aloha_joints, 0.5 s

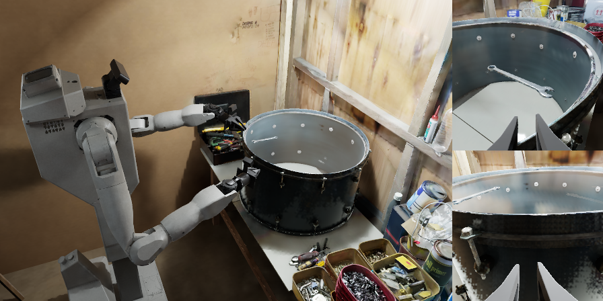R joints -4 -31 5 106 -33 -22 16, 660 -238 373, 87 48 -11, 48 -88 -5, 16. L joints 32 30 -27 -88 32 23 36, 730 72 413, 54 -82 -18, -84 -54 -1, 17. Torso joints -205. Base. Camera -27 -1555 1500, 31 76 -56, 93 -38 0
[0.559, 0.522, -0.478, -1.537, 0.565, 0.395, 0.631, 0.18, -0.075, -0.533, 0.083, 1.850, -0.572, -0.391, 0.279, 0.18, -0.205, 0.000, 0.000, 0.000]

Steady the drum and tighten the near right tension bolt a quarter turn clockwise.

[0.559, 0.525, -0.484, -1.540, 0.561, 0.418, 0.625, 0.17, -0.240, -0.686, 0.131, 1.565, -0.655, -0.243, 0.764, 0.18, -0.205, 0.000, 0.000, 0.000]
